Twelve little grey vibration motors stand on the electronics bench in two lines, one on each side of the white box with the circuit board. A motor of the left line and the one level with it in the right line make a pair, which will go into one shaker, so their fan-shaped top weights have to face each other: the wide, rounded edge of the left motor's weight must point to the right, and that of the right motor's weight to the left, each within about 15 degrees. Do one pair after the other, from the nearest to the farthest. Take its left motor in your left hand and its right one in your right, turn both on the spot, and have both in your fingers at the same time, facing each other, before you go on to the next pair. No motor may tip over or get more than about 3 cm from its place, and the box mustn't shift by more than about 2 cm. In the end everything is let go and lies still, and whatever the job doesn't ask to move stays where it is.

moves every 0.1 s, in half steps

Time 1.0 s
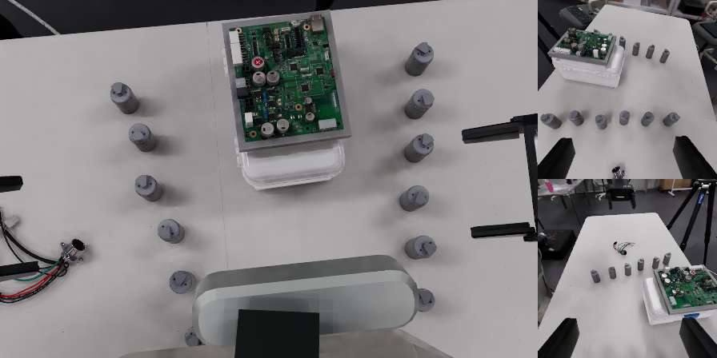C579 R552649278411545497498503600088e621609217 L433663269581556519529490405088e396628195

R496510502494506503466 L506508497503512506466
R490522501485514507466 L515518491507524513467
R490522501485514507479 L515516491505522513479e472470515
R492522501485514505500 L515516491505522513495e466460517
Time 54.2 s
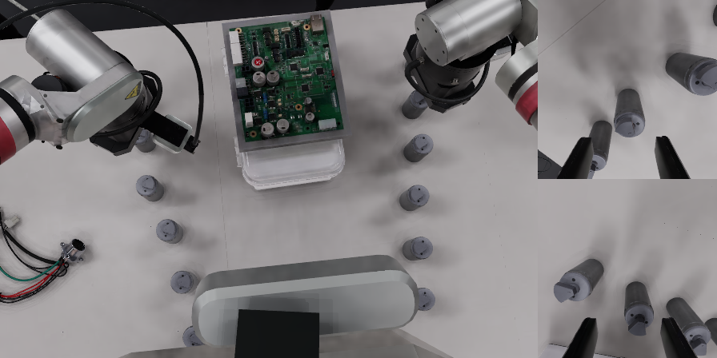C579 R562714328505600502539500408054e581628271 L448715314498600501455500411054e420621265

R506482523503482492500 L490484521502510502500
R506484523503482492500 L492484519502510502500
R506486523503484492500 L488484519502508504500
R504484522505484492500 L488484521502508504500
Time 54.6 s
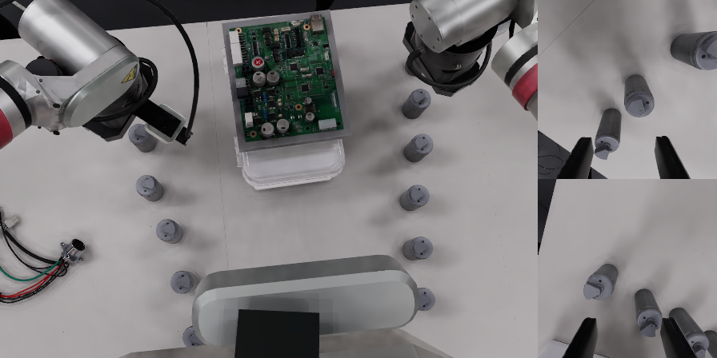C579 R563711333510599506550500413054e580626274 L446712318496600503449500414054e420619267

R502484522505482492500 L488484521502510504500
R504484522505482492500 L488484521502510502500
R505490515503490494500 L493492511
R506498505 L496498502
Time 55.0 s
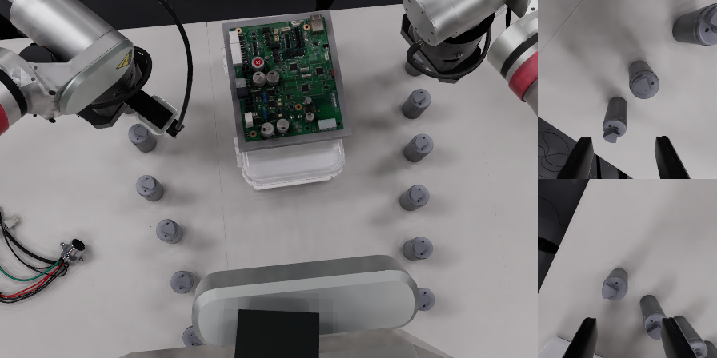C579 R563708337513599509558500419054e579625275 L445710321494600504444500417054e421618268

R504502498
hold
hold
R503510508500498498500 L497510506500504502500
R504518516502496496500 L495518514500510502500
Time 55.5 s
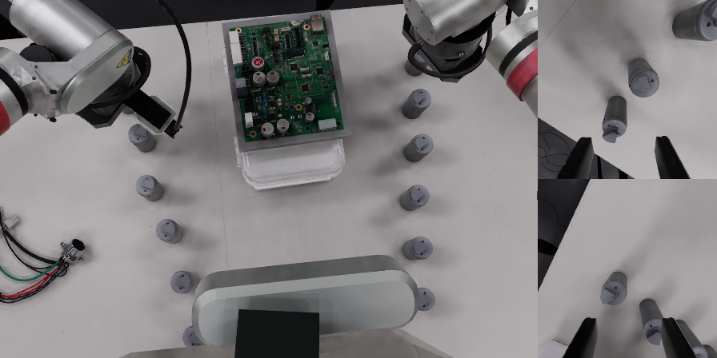C579 R564709337514599509559499419054e578625276 L444710322494600504444500417054e421618268

R500520520504496496500 L496520518502512500500
R500520520502496496500 L494520518502510500500
R502518520502496496500 L495518516502510502500
R501510514 L497512512502506502500
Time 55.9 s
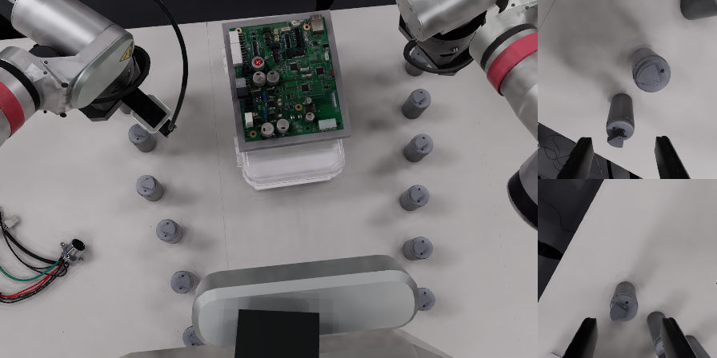C579 R564713342516598512561500421054e571625278 L442714325493600506437500423054e427620269

R501512508502498498500 L499514508500506500500
R499516508502496498500 L499516506500508500500
R499518506502496496500 L501516506502506500500
R499514506 L499512506502504500500
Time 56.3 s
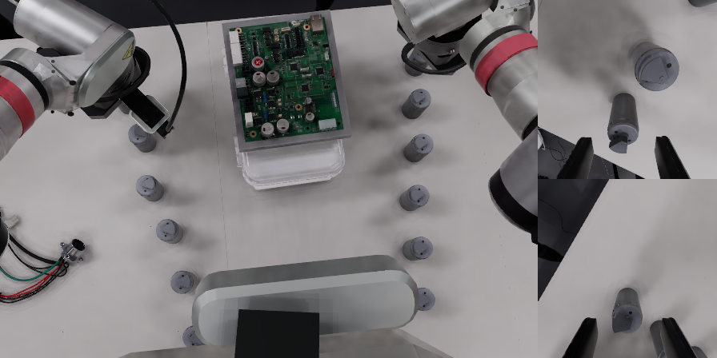C579 R565716343518597514563500422054e567625279 L442717327493600507433500426054e430621269

R498512504502496496500 L500514502502512502500
R498512502505494494500 L502514500502516502500
R500512500507492495500 L500516498502518502500
R498514498505494494500 L498514500502516502500
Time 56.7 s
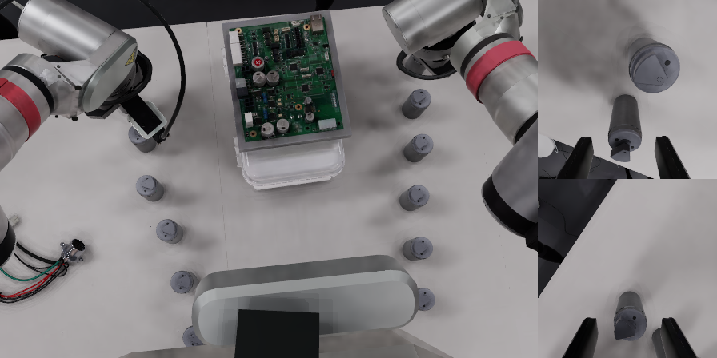C579 R564719344521596518566500425054e565627278 L442719327493599509425501433054e431622269

R502510500504496496500 L500512500502512502500
R498508500502494498500 L502510500502514502500
R502508500502494498500 L500510498502516502500
R504508500502494496500 L500510498500516502500
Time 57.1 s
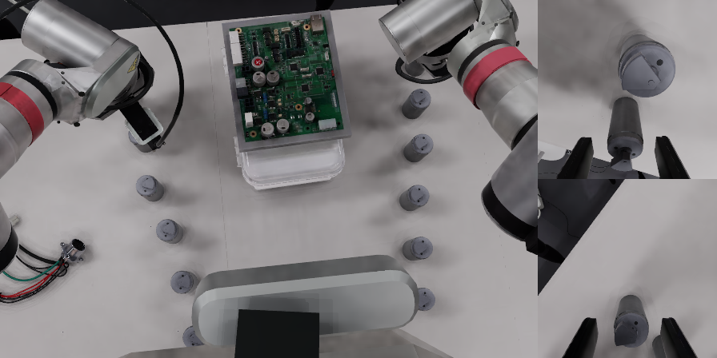C579 R564720344522595521569500427054e565627278 L442721328492599511420501440054e432623269

R502510498 L500508498500514502500
R498510498500496498500 L502508498500510500500
R498508498502494498500 L502508498502512500500
L500506498500506500500
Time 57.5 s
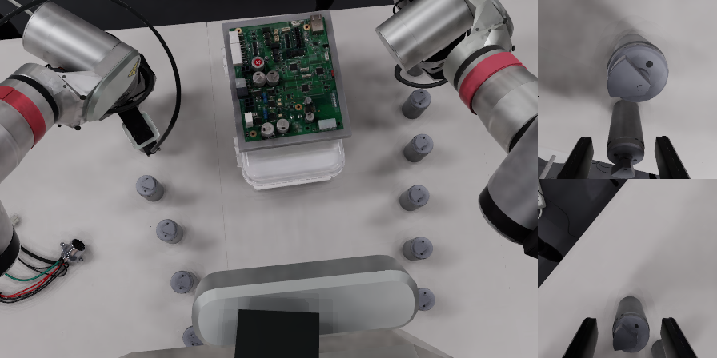C579 R564722344523595523571500430054e565628277 L442723327493599512415500448054e432624268

R502504498 L498504500500504500500
R504504500 L500504500500504500500
R502506500 L504506500500506500500
R498506502500498500500 L504508498
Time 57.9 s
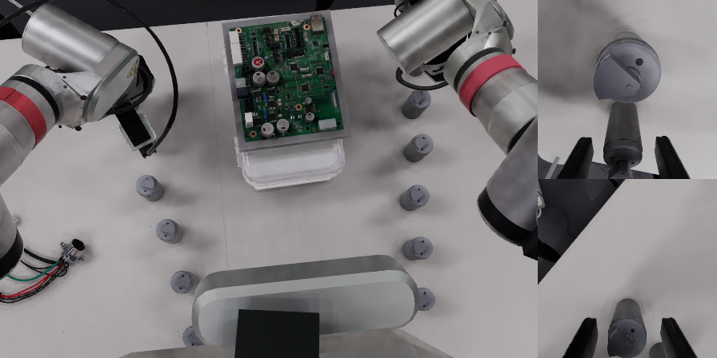C579 R565722344523594523572500430054e564629277 L442723328493599512413500451054e433624268

R496506502 L502508498500504498500
R498506500500498502500 L502506498500506498500
R496506500 L500506498
R500506500500498500500 L500506500500504500500
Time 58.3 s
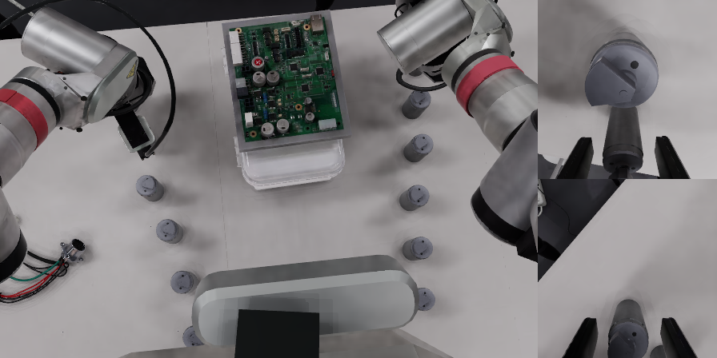C579 R565724344522595524573500431054e563629277 L441724328494599512411500454054e433625268

R498504500 L502506498
L504504498
hold
hold
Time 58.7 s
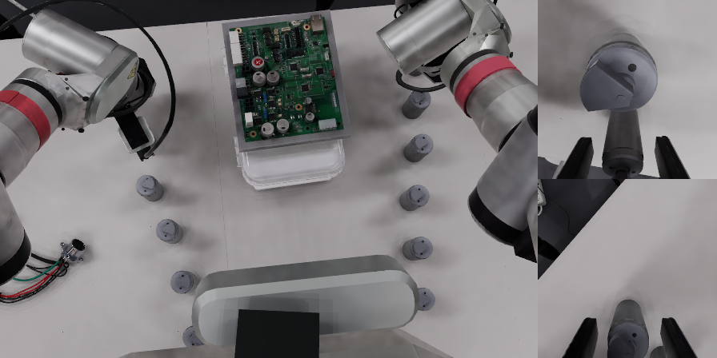C579 R565724344522595524573500431054e562629277 L442725327494599512411500455054e434625268

hold
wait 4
R500500500500500500470 L500500500500500500470
R500500500500500500470 L500500500500500500470
R500500500500500500482 L500500500500500500482
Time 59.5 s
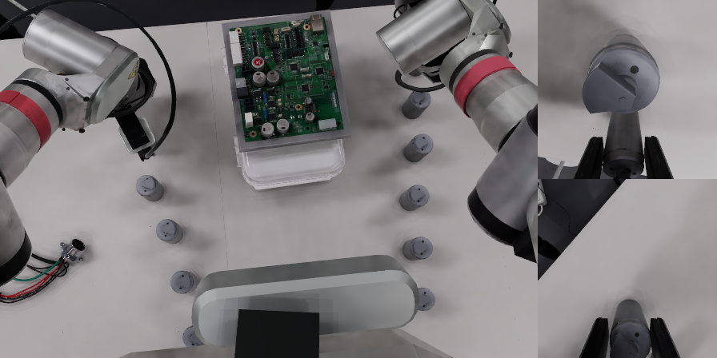C579 R565724344522595524573500432034e563629277 L442725327494599512411500455034e434625268

R500500500500500500491 L500500500500500500491
R500500500500500500491 L500500500500500500491
R500500500500500500491 L500500500500500500491
R500496500500484500490 L500496500500512500490
R500494500500470500490 L500494500500524500490
R506496499500466500490 L498494502500528500490
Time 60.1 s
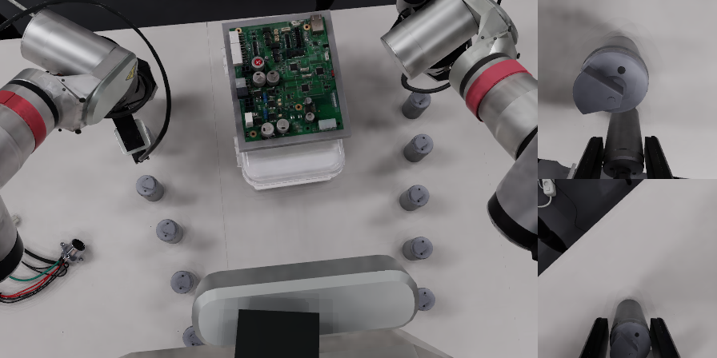C579 R564723344518595527582500443034e568629276 L442724327496599513406500465034e432625268

R504498498500466500490 L496496502500528500490
R502498500500466500490 L498496502500528500490
R504498500500466500490 L496496502500526502490
R504498500500464500490 L498498500502526500490
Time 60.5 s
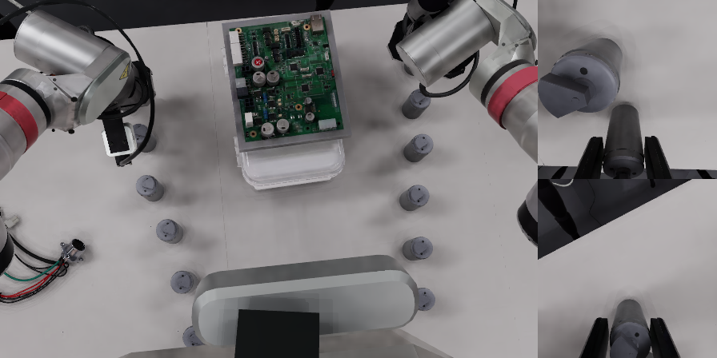C579 R564723344511595530594500466034e574629274 L442724328498599514401500485034e430624267

R504498500500464500490 L498498500502528500490
R502498500500466500490 L496500500500528500490
R502498500500466500490 L498498502500528500490
R504500500500466500490 L496498502500526500490
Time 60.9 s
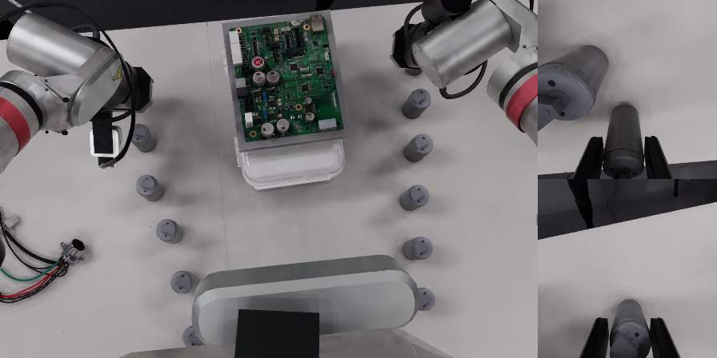C579 R563723344502595532600500492034e578628273 L443724327501599514400500506034e429624267

R504500500502466500490 L498498502500528500490
R506500501502466500490 L496500502500528502490
R504502500500466500490 L496500502500526500490
R504502500500468500490 L500500502500526500490
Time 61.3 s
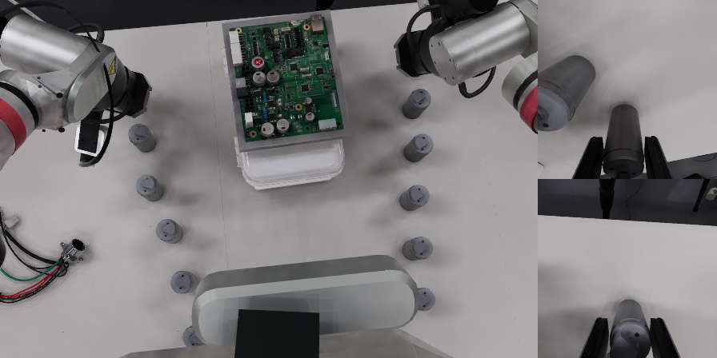C579 R563723344495595532599500516034e580628272 L442724327504599513403500525034e429624267

R504500502500468500490 L500500502502526500490
R502500504500466500490 L502502502500528500490
R500500504502468500490 L498504502500528500490
R498500504502482500490 L500502502500514500490
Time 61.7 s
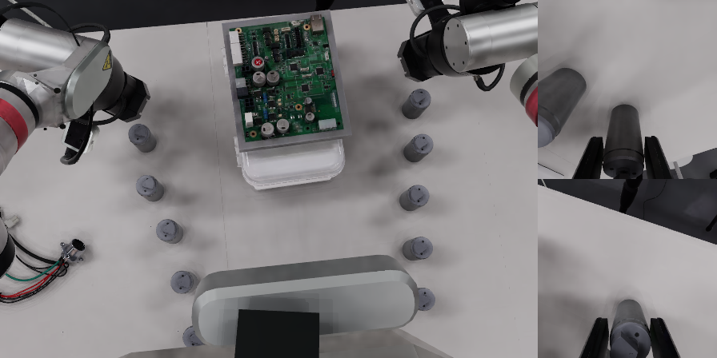C579 R564724344487595529591500541034e579628273 L442725327506599512411500545034e430625267

hold
hold
hold
hold
hold
